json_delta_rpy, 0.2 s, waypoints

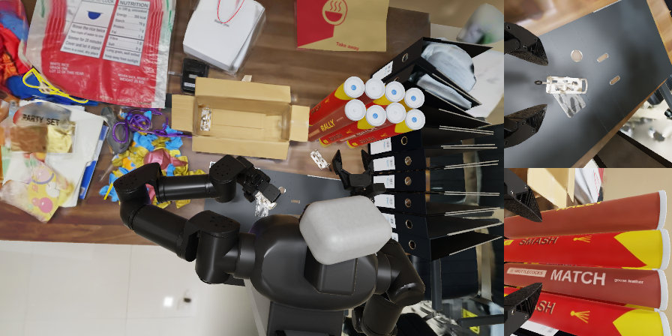R 372 -229 215, 95 15 -28, 16 -99 0, 92. L 155 75 101, -26 -40 -88, -84 54 1, 64. Camera 150 249 1158, 9 -12 -99, 15 -98 13

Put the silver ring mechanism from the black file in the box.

{"left": {"position": {"x": -0.9, "y": -4.0, "z": 1.0}, "rotation": {"roll": -0.5, "pitch": 0.0, "yaw": -2.6}, "grip": 0.70}}
